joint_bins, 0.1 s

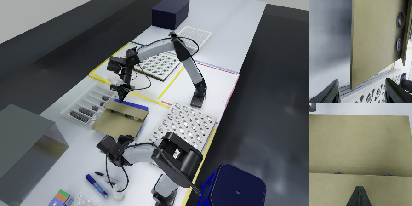R joints 30 120 103 -51 -39 -54, 366 -6 149, -5 69 -72, 100 4 -3, 0. L joints -10 75 31 -15 45 -33, 244 173 87, 23 -76 -61, 6 -61 79, 49. Camera -51 599 888, 24 -64 -73, -93 -35 0

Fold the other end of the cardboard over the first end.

128 128 128 127 128 128 0 128 128 128 129 128 128 131
